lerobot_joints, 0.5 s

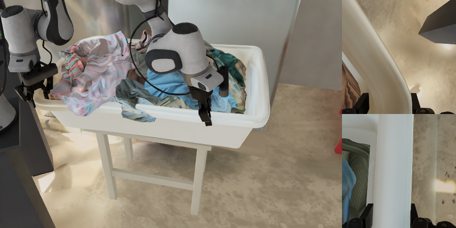R joints 5 54 -10 -105 31 174 -2, 664 -413 209, 27 -10 -96, -48 -87 -5, 45. L joints -49 42 -9 -137 84 176 -78, 115 -75 184, -3 -4 -100, -88 -46 4, 53. Camera 250 -1094 901, 28 70 -65, 93 -36 1
{"right_j1.pos": 4.8, "right_j2.pos": 54.2, "right_j3.pos": -10.1, "right_j4.pos": -105.4, "right_j5.pos": 30.8, "right_j6.pos": 173.8, "right_j7.pos": -1.8, "right_grip.pos": 51, "left_j1.pos": -49.0, "left_j2.pos": 42.1, "left_j3.pos": -8.9, "left_j4.pos": -136.9, "left_j5.pos": 84.1, "left_j6.pos": 176.4, "left_j7.pos": -78.1, "left_grip.pos": 60}

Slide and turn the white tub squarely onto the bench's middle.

{"right_j1.pos": 4.9, "right_j2.pos": 54.6, "right_j3.pos": -10.4, "right_j4.pos": -106.8, "right_j5.pos": 30.6, "right_j6.pos": 174.9, "right_j7.pos": -2.3, "right_grip.pos": 82, "left_j1.pos": -49.8, "left_j2.pos": 46.6, "left_j3.pos": -8.7, "left_j4.pos": -133.4, "left_j5.pos": 84.1, "left_j6.pos": 176.2, "left_j7.pos": -78.3, "left_grip.pos": 76}
